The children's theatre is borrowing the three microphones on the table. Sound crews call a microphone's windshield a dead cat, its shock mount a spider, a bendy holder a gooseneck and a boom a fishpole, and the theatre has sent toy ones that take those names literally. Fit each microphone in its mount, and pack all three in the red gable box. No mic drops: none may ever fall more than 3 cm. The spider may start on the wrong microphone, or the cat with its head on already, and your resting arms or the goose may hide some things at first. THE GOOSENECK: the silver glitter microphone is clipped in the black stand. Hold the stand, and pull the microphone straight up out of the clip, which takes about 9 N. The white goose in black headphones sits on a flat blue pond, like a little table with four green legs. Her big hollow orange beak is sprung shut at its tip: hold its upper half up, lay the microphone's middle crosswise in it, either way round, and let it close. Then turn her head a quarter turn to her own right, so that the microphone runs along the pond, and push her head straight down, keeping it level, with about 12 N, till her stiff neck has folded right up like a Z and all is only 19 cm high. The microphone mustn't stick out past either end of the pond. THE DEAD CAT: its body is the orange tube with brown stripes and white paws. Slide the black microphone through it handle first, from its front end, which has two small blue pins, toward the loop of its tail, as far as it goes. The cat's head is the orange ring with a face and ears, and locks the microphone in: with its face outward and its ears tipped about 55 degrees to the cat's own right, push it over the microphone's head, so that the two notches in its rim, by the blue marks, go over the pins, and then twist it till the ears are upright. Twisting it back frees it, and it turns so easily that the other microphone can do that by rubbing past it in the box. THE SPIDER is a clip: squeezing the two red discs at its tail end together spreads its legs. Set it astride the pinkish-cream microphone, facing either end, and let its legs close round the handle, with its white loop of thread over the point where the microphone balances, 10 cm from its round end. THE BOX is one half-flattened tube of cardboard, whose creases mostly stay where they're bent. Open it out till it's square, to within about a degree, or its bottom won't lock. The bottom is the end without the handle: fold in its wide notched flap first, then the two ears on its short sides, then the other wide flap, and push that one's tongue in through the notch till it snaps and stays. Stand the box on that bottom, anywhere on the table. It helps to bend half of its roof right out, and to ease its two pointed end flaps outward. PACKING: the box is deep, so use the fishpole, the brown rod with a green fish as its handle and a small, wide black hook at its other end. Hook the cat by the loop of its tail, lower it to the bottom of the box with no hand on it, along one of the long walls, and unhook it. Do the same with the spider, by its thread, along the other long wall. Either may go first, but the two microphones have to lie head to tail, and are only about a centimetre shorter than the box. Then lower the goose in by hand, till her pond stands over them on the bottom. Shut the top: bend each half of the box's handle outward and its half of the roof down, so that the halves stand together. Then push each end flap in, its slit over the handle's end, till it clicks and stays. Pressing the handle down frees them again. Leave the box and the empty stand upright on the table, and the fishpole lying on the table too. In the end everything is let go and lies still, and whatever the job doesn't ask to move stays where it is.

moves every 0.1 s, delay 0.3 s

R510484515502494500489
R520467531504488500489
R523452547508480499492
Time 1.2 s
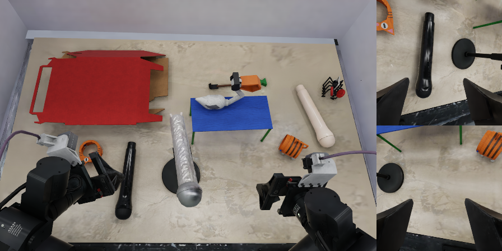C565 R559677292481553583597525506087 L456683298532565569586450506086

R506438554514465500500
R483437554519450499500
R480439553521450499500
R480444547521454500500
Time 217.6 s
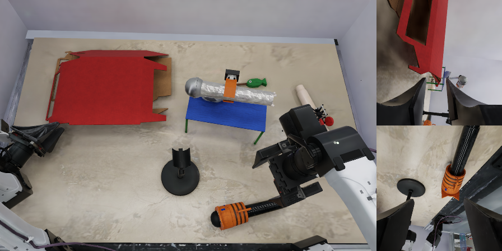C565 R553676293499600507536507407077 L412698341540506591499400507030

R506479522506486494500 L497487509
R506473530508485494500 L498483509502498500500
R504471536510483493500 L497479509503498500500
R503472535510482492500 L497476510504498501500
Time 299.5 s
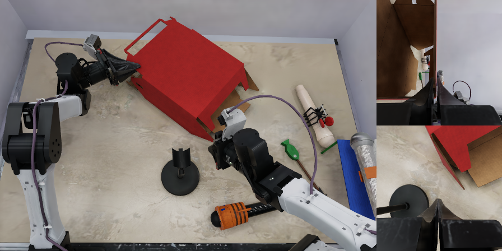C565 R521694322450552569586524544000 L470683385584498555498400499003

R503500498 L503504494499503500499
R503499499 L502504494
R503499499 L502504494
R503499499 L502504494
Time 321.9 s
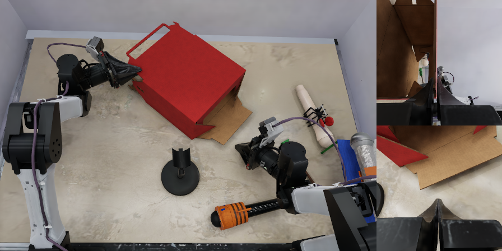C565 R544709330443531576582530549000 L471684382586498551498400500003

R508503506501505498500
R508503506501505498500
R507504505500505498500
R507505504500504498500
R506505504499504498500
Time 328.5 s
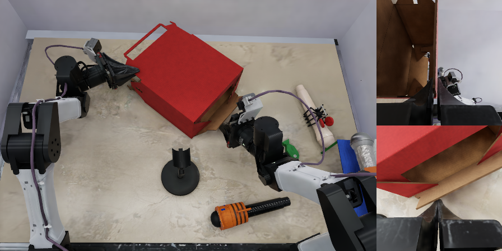C565 R531702344449535578586527544000 L470685383585498552498400500003

R496491506503500501500 L503506497497501501498
R497491506 L503506497497501501498
R498493505 L503506497497501501498
R500496504 L503506497497501501498
R500497503 L502506497497501501498
R500497503 L502506497497501501498
R500497503 L501506494
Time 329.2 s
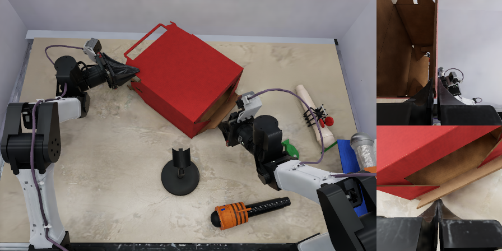C565 R530700344448534579585527544000 L470685383585498552498400500003

R500497503 L499506492498502501498
R500497503 L499506492
R501497503 L499507493497502501498
R501497503 L500507494497501501498
R501498502 L500507494497501501498
R500498502 L500507494497501501498
R501498502 L500507494497501501498
R501498502 L500507494497502501498
R501498502 L500507494497502501498
R501498502 L500507494497502501498
R501498502 L500507494497502501498
R500498502 L500507494497502501498
R501498502 L500507494497501501498
R501498502 L500507494497502501498
R501498502 L500507494497501501498
R500498502 L500507494497502501498
R500498502 L500507494497502501498
R501498502 L500507494497502501498
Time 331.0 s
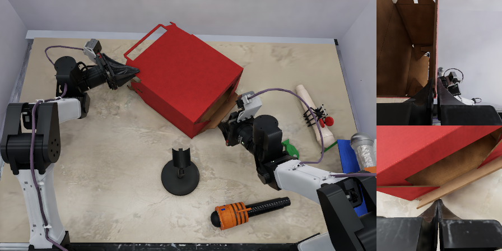C565 R530700345448534579585527544000 L470685382585499553498400501003

R500498502 L500507494497502501498
R501498502 L500507494497502501498
R500498502 L500507494497502501498
R500498502 L500506494497502501498
R501498502 L500507494497502501498
R501498502 L500507494497502501498
R500498502 L500507494497502501498
R501498502 L500507494497502501498
R501498502 L500507494497502501498
R500498502 L500507494497502501498
R500498502 L500507494497502501498
R495498506 L499498496500502501498
R490497510500501500500 L498489498503502500498
R487496513 L498485498504502500498
R487499512 L498481499504502500498
R490503509497501500500 L498481499505502500498
R491506508496501499500 L498480499505502500498
R490508507496501499500 L498479499505502500498
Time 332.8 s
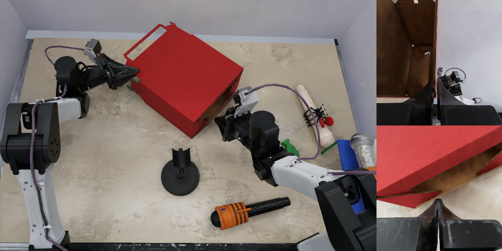C565 R527697348448531580585527545000 L470685382585499553498400501003

R489509506496500499500 L499479499505501500498
R488507506497500500500 L499479499505501500498
R487506506498499500500 L499479498505501500498
R485503507499499501500 L500480497505501500498
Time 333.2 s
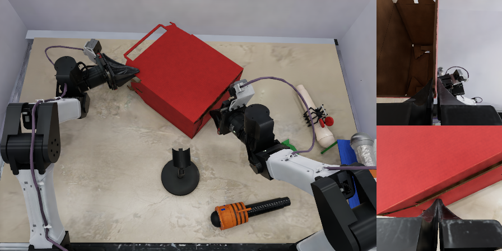C565 R523694352448528580585527546000 L470685382585499552498400501003

R482499509501498502500 L501481497505501500498
R480498509501498502500 L502486496503502500498
R478496509502498503500 L503490495502502501498
R477496508502497503500 L504490494502502501498
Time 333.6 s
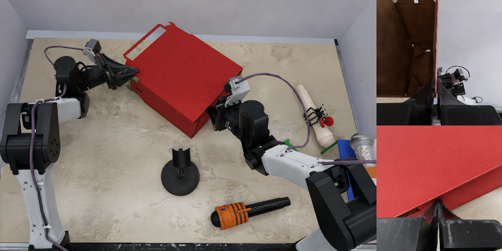C565 R520694355448528581585527545000 L469685382585499553498400501003

R475495507503496503500 L506490493503503501498
R473494506503495504500 L508490491503504501498
R471493504503494504500 L511490490504505501498
R470492503503494504500 L513490489504506501498
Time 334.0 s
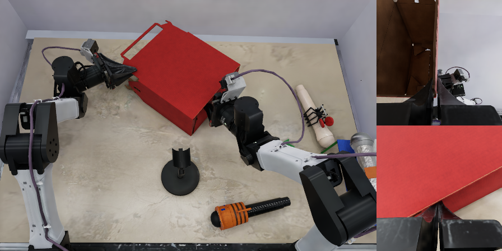C565 R518694358449528582586527544000 L467685383583499555498400502003

R470491501503493505500 L515489488504507501498
R473493497502492504500 L516489486504508501498
R476496493502491503500 L518489485505509501498
R478497491501490502500 L519489485505509501498
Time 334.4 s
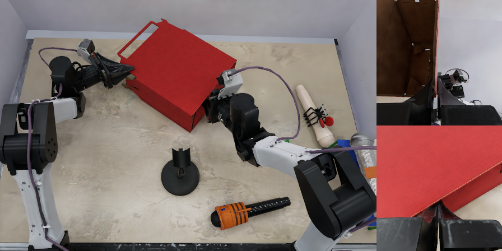C565 R517694361451527583587527542000 L465686385582500558497400503003

R478497491501491502500 L519489485505509501498
R478497491501491502500 L519489485505509501498
R478497490501490502500 L519489485505509501498
R478497491501491502500 L519489485505509501498
R478497491501490502500 L519489485505509501498
R478497491501490502500 L519489485505509501498
R478497491501491502500 L519489485505509501498
R478497491501490502500 L519489485505509501498
R488497484501490502500 L519490487504509501498
R499498477502490501500 L519491489504509501498
R507499471501491501500 L519491489504509501498
R514500467500491500500 L519491489505509501498
R522503469499494499500 L516491490505508501498
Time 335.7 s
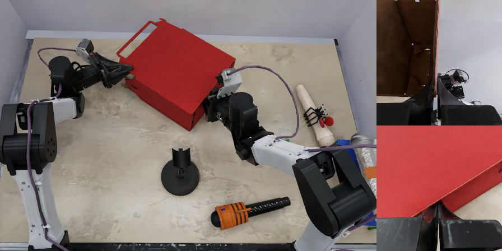C565 R517694362451527583587527542000 L465686385581500558497400503003

R526506471498495498500 L511491493505506501498
R530511470497497497500 L507491495505505501498
R533517469494498495500 L504491496505504501498
R535523468493499494500 L503491497505503501498
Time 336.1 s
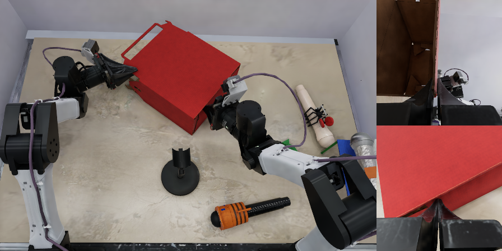C565 R519693354446526580584528547000 L468686383584500555497400504003

R534526469492499494500 L503491497505503501498
R528529473491499494500 L503491497505503501498
R525529474491499494500 L503491497505503501498
R522529475491499494500 L503491497505503501498
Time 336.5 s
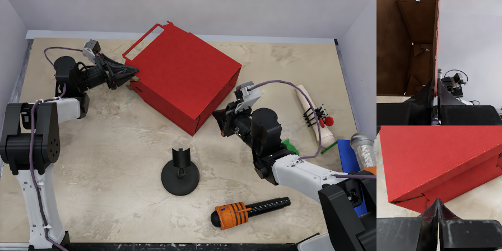C565 R527691349446524581583528548000 L469686383584500554497400504003

R523530474491499493500 L503491497505503501498
R522529476491499494500 L503491497505503501498
R520527478491499494500 L502491499505502501498
R519527479491499495500 L500492500504501501498
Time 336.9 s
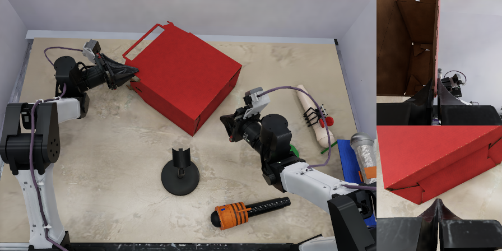C565 R532691345447524581584528547000 L469686383584500554497400504003

R518527479491499495500 L499492501503500501498
R518527479491500495500 L498492502
R518527479491500495500 L498492502
R515527480491500495500 L498492503
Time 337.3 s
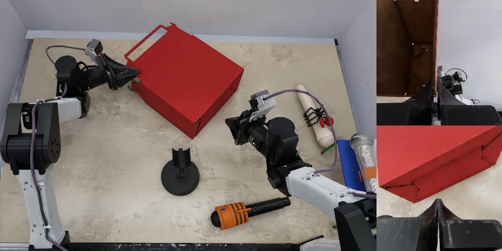C565 R535691343447524581584527547000 L470685381586499551498400502003

R513528482491499495500 L498492502
R510529483491499495500 L498492503
R510530484490499495500 L497492503
R510530484490499495500 L497492503
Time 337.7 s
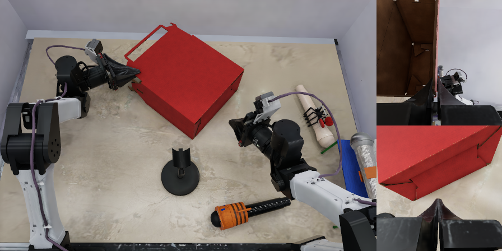C565 R537690342448524582584527546000 L470685381586499551498400502003

R510530484490499495500 L497493503
R510529484491499495500 L497492503
R510529485491500495500 L497492503
R510529485491500495500 L497492503
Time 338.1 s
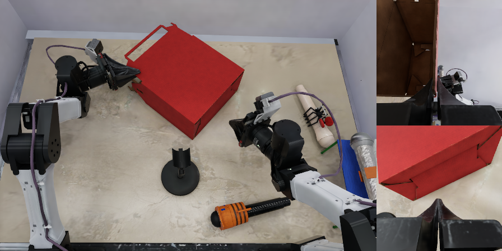C565 R537690342447524582584527546000 L470685381586499551498400502003

R510529485491500495500 L497492503
R510529485491500495500 L497492503
R510529485491500495500 L497493503
R509526486492500496500 L497493503
R506517491494499497500 L497493503
R502507495497499499500 L497493503
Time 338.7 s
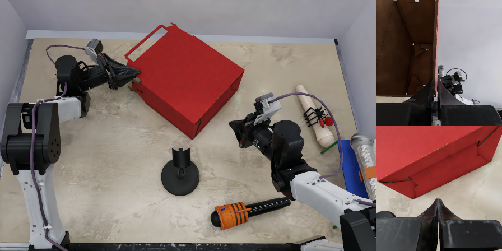C565 R538692341448526581585527546000 L470685381586500551499400501003

R500502498 L497493503
L497493503
L498493503
L498494502
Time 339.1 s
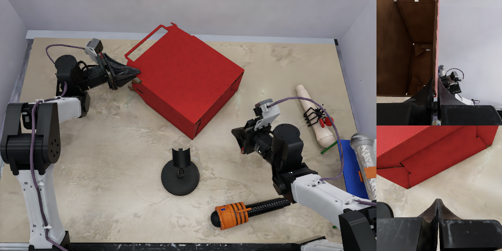C565 R540697338449533579586527544000 L470685381586500550499400501003

L499494502
L499494502
L499494502
L499494502
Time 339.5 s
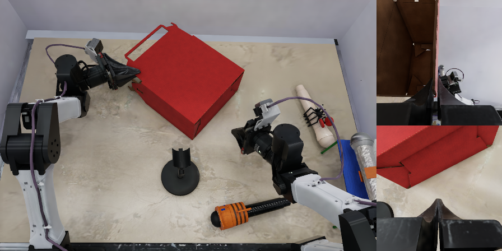C565 R540697338448533579585528544000 L470685381586500550499400501003

L499494502
L499494502
L499494502
R515487491499499498540 L499495502
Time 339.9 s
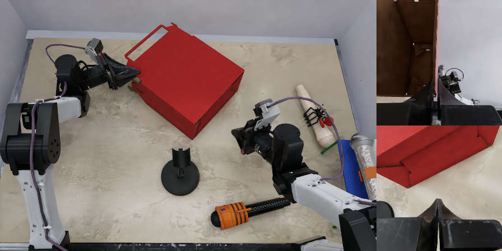C565 R540697338448533579585528545000 L470685381586500550499400501003

R531475482497498496540 L499495502
R537478483491498491540 L499496502
R532490486484496487522 L499497502
R522510490475494484519 L500497502
R521525488468494483511 L500497502
R526528485467495482500 L500498502
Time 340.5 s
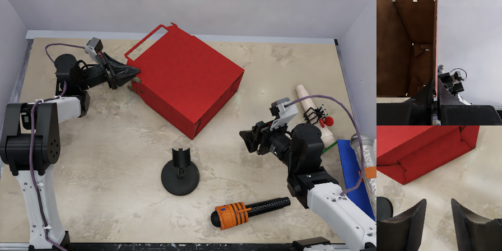C565 R550688335451534581587524543046 L470684381586500550499400501003

R529525484468496482500 L499498502
R529521484469495481500 L499498502
R530519484470496481500 L499498502
R532518484470496480500 L500498502
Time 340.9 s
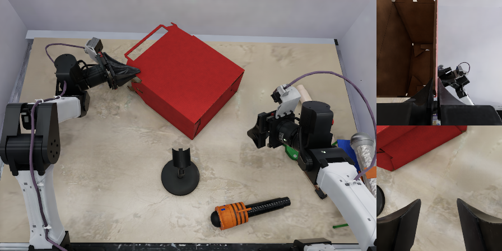C565 R557690335455558568589520541060 L470684381586500550499400501003

R533517483470497480500 L500498502
R534515482470497479500 L500498502
R535514482470497479500 L500498502
R536512482471497479500 L499498502
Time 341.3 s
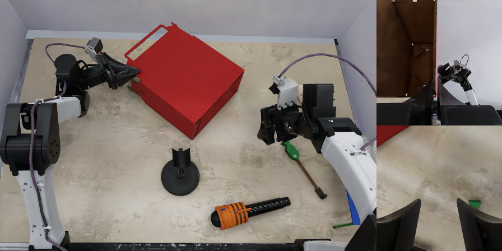C565 R564692334463579550590516541060 L470684381586500550499400501003

R535510482471497480500 L499498502
R528508482477497484500 L499499502
R524506482479497485500 L500499502
R522504482481498487500 L500499502
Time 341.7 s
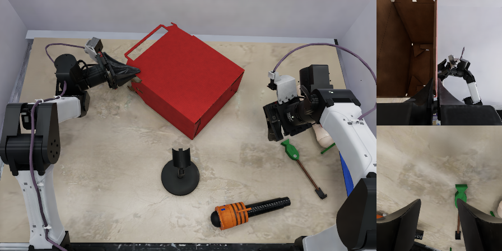C565 R573695334477593528591510540060 L470684381586499550499400501003

R521503487482498487500 L499499502
R519503489484499489500 L499499502
R515503489487499491500 L499499502
R514502488487499491500 L500499502
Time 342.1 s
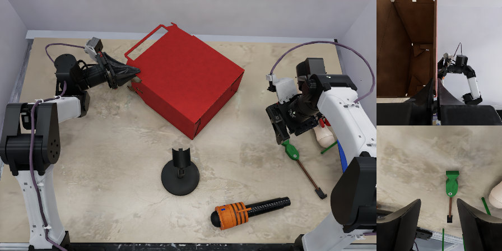C565 R579696332488599512591506542060 L470684381586499550499400501003

R513502490486499491500 L500499502
R514503492485499490500
R514505492484499490500
R511504490487499491500
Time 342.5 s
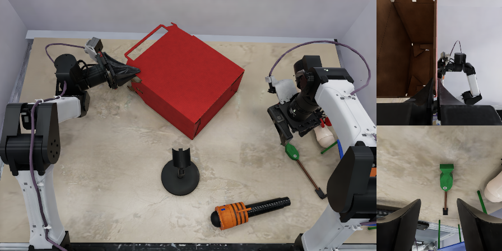C565 R582696331495600504591503542060 L471684381586499550499400501003

R508501489489499493500
R505499489492499495500
R503498491493499496500
R502499493494499497500
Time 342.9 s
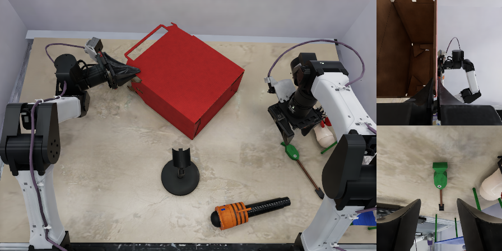C565 R585697331500600496591502542060 L471684381586499550499400501003

R502499494494499497500
R502500494495499497500
R502500494495499497500
R502501494495499497500
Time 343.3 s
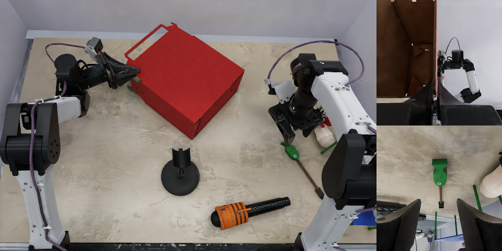C565 R586697330501600494591501542060 L471684381586499550499400501003

R502501494495499497500
R502501494495499497500
R502501494495499497500
R502501494495499497500
R502501494495500498500
R502501495496500498500
R501499497
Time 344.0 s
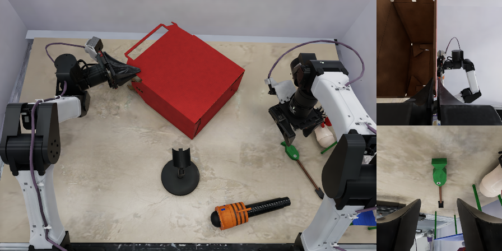C565 R586697330502600494591501542060 L471684381586499550499400500003

R500498499
hold
hold
hold
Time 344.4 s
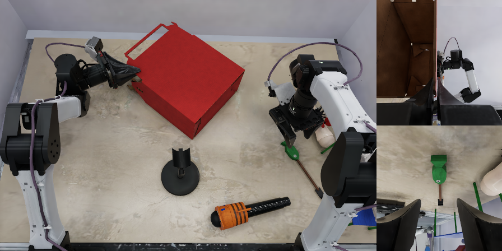C565 R587697329504599490590501543060 L471684381586499550499400500003

hold
hold
hold
hold
hold
